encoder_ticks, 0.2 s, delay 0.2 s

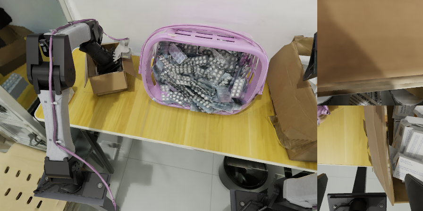R joints -12 85 110 -87 -4 -9, 276 -359 313, 47 -2 -88, -3 -100 0, 87. L joints 4 131 105 -64 31 73, 431 281 36, 4 -51 -86, -94 -32 15, 31. Camera -121 17 716, 54 7 -84, 12 -99 0
1917,3019,3299,1062,1998,1947,87,2093,3535,3240,1319,2400,2874,31

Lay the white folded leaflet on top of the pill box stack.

1917,3019,3299,1062,1998,1947,87,2092,3542,3361,1202,2399,2872,24
